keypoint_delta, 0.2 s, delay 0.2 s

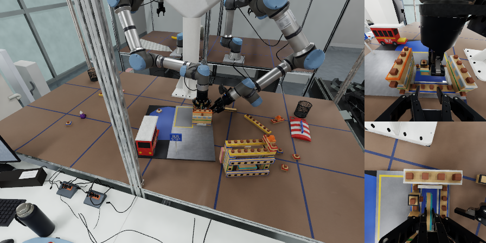R 135 781 1106, 1 100 -1, 100 -1 -7, 16. L 209 771 1087, -70 71 3, 6 2 100, 53. Camera 842, 0 62 78, 100 0 0

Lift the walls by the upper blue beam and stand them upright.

R500501500515500500483500502 L493512498500500498501501507
